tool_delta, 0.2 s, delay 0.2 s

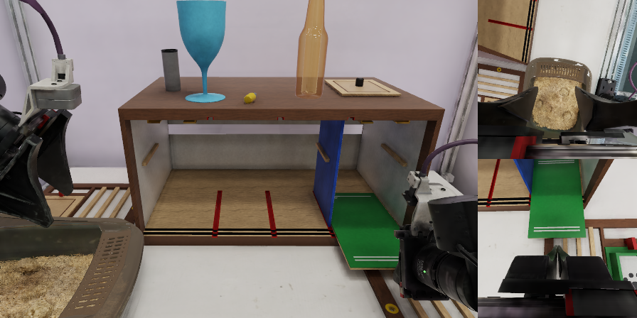R 264 383 413, 0 47 88, 100 0 0, 0. L -253 230 396, 70 70 11, 18 -2 -98, 86. Camera 425, 0 40 92, 100 0 0

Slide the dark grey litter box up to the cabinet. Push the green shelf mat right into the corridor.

R500500500500500500500 L459502502497493512501
